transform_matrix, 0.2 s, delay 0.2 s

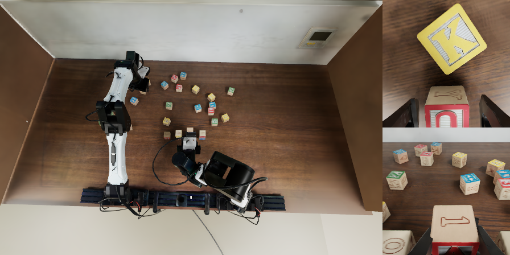R 286 -21 82, 97 3 -24, 3 -100 0, 30. L 554 246 27, 20 -4 -98, -22 -98 -1, 49. Camera -9 -43 933, 36 2 -93, 4 -100 0
right matrix: 0.238 0.033 0.971 0.286 0.004 -0.999 0.033 -0.021 0.971 -0.004 -0.238 0.082; gripper: 0.030
left matrix: 0.956 -0.219 0.196 0.554 -0.216 -0.976 -0.036 0.246 0.199 -0.008 -0.980 0.027; gripper: 0.049

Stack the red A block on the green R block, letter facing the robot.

right matrix: 0.250 0.031 0.968 0.287 0.020 -0.999 0.027 -0.023 0.968 0.013 -0.250 0.064; gripper: 0.020
left matrix: 0.960 -0.211 0.186 0.552 -0.208 -0.977 -0.035 0.246 0.189 -0.005 -0.982 0.023; gripper: 0.050
